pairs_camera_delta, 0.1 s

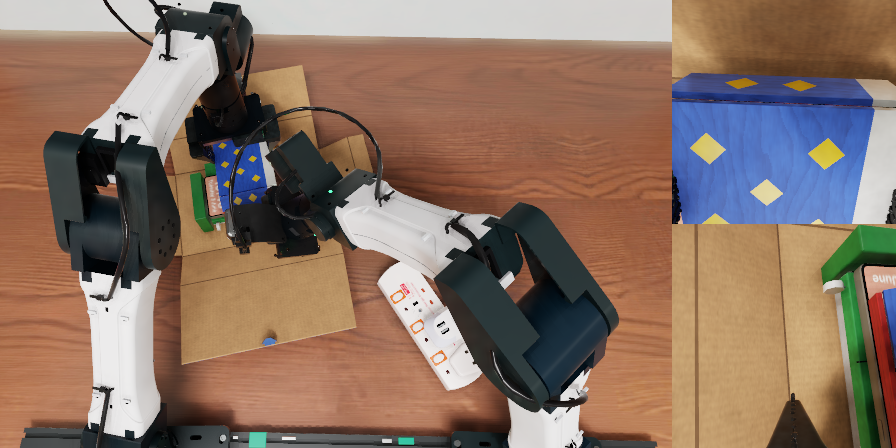R -109 16 736, -59 22 78, -21 -97 11, 0. L -157 -120 778, 4 41 91, 97 -22 6, 92. Camera 750, -1 -39 -92

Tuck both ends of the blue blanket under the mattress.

R: position x=+0 y=+0 z=+0 | L: position x=+1 y=+9 z=+7 rotation rx=-1.1 ry=+0.6 rz=-0.2 grip=-15
